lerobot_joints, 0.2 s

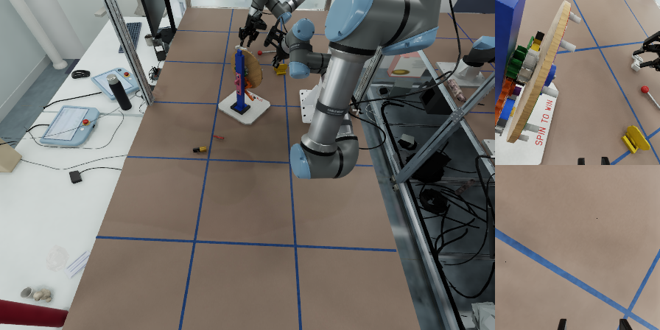R joints 45 -95 110 -49 109 -60, 457 -428 120, 32 19 -93, 78 51 37, 53. L joints -16 -117 -128 -108 -90 -62, 293 12 299, 25 -58 -77, -41 -79 46, 18. Camera 383 1114 1006, 2 -57 -82, -100 -4 0
{"right_j1.pos": 44.7, "right_j2.pos": -95.4, "right_j3.pos": 109.5, "right_j4.pos": -48.8, "right_j5.pos": 108.7, "right_j6.pos": -59.9, "right_grip.pos": 61, "left_j1.pos": -16.3, "left_j2.pos": -117.1, "left_j3.pos": -128.2, "left_j4.pos": -107.9, "left_j5.pos": -89.9, "left_j6.pos": -62.3, "left_grip.pos": 21}

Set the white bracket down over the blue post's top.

{"right_j1.pos": 53.1, "right_j2.pos": -91.8, "right_j3.pos": 103.8, "right_j4.pos": -63.6, "right_j5.pos": 119.3, "right_j6.pos": -75.8, "right_grip.pos": 60, "left_j1.pos": -16.3, "left_j2.pos": -117.1, "left_j3.pos": -128.2, "left_j4.pos": -107.9, "left_j5.pos": -89.9, "left_j6.pos": -62.3, "left_grip.pos": 21}
